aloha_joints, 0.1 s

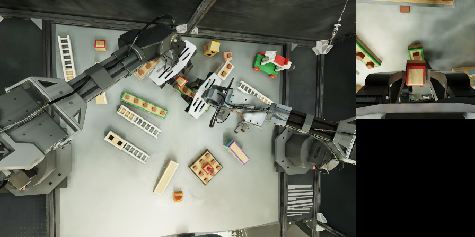R joints -24 28 7 -5 38 -167, 216 -5 13, 15 26 -95, 84 -54 -1, 31. L joints 40 28 -4 -30 66 -81, 240 34 71, -30 -36 -88, 74 -67 2, 31. Camera 144 198 711, -3 -24 -97, 1 -97 24
[0.705, 0.490, -0.077, -0.530, 1.147, -1.415, 0.57, -0.417, 0.489, 0.114, -0.084, 0.671, -2.907, 0.57]

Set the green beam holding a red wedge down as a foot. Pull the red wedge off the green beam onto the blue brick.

[0.776, 0.529, -0.248, -0.374, 1.430, -1.022, 0.00, -0.416, 0.485, 0.115, -0.080, 0.712, -2.910, 0.00]
